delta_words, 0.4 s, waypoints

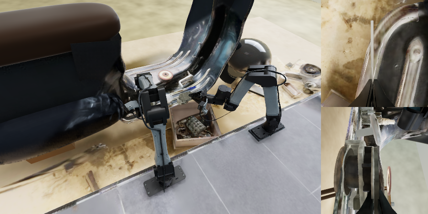R 184 718 708, -97 1 22, -1 -100 0, 6. L -128 748 579, -29 93 -24, -61 1 79, 3. Camera 769, 0 76 65, 100 0 0

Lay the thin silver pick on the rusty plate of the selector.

R left 1 up 36 near 2 tipnear 2 cw 4 tipleft 2 close 6 L right 2 up 38 tipnear 1 cw 9 tipleft 2 close 3
